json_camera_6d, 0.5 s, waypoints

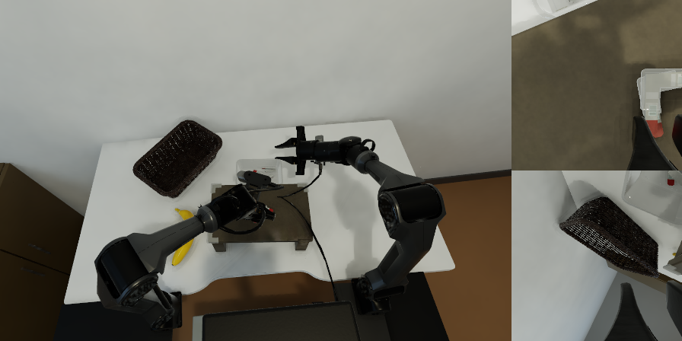R 75 -58 887, -80 1 60, -1 100 -2, 29. L -7 121 839, 14 26 95, 94 27 -22, 24. Camera 924, -2 -52 -85
{"right": {"position": [0.075, -0.058, 0.887], "rotation": [0.595, 0.023, 0.803, -0.008, 1.000, -0.022], "gripper": 0.029}, "left": {"position": [-0.007, 0.121, 0.839], "rotation": [0.317, -0.926, 0.207, 0.938, 0.272, -0.216], "gripper": 0.024}}

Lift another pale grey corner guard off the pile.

{"right": {"position": [0.076, -0.057, 0.887], "rotation": [0.597, 0.024, 0.802, -0.012, 1.000, -0.021], "gripper": 0.030}, "left": {"position": [-0.002, 0.122, 0.864], "rotation": [0.332, -0.920, 0.209, 0.931, 0.283, -0.231], "gripper": 0.024}}
